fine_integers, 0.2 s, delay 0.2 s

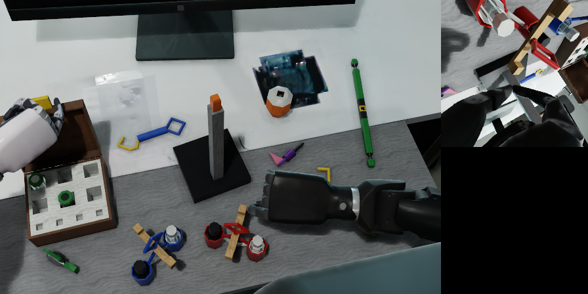R 390 -38 112, 51 49 -71, -14 86 50, 0, tips 3 97 170, 6 123 180, -7 91 119, -27 92 121, -46 95 119. L 608 299 193, 94 5 -34, 6 -100 -1, 57, tips 14 93 166, 16 171 169, 22 103 108, 41 105 108, 58 110 104. Camera 107 80 868, 47 -10 -88, -20 -98 0
39009,-3784,11155,70,24847,7203,0,307,9667,17006,562,12312,18003,-738,9085,11925,-2746,9206,12124,-4580,9500,11931,60767,29927,19251,-25390,-658,-17868,5739,1351,9260,16551,1555,17139,16936,2173,10272,10791,4123,10511,10823,5793,10967,10448

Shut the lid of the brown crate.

39000,-3772,11174,62,24838,7203,0,310,9671,17004,562,12306,18000,-738,9085,11925,-2746,9206,12124,-4580,9500,11931,61382,29683,18992,-25498,-574,-17917,3162,1357,9484,16529,1580,16637,17011,2173,10272,10791,4123,10511,10823,5793,10966,10447
